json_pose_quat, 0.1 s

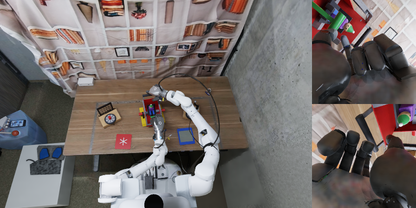R 685 9 216, 26 13 -96, -81 -52 -29, 38, tips -52 -135 240, -49 -184 239, -11 -127 173, 11 -126 167, 23 -134 140. L 538 -19 137, 62 44 -65, 69 10 72, 10, tips -66 154 217, -67 173 218, -32 149 128, -13 151 125, 2 165 111. Camera -94 9 1419, 51 -2 -86, -4 -100 0
{"right": {"position": [0.685, 0.009, 0.216], "rotation": [0.123, -0.867, 0.476, -0.082], "gripper": 0.038, "thumb": [-0.052, -0.135, 0.240], "index": [-0.049, -0.184, 0.239], "middle": [-0.011, -0.127, 0.173], "ring": [0.011, -0.126, 0.167], "little": [0.023, -0.134, 0.140]}, "left": {"position": [0.538, -0.019, 0.137], "rotation": [0.127, 0.541, 0.730, 0.398], "gripper": 0.010, "thumb": [-0.066, 0.154, 0.217], "index": [-0.067, 0.173, 0.218], "middle": [-0.032, 0.149, 0.128], "ring": [-0.013, 0.151, 0.125], "little": [0.002, 0.165, 0.111]}}

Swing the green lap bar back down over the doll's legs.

{"right": {"position": [0.708, 0.013, 0.217], "rotation": [0.161, -0.794, 0.586, -0.008], "gripper": 0.041, "index": [-0.049, -0.183, 0.239]}, "left": {"position": [0.539, -0.019, 0.138], "rotation": [0.127, 0.540, 0.732, 0.396], "middle": [-0.032, 0.148, 0.128], "little": [0.002, 0.166, 0.111]}}
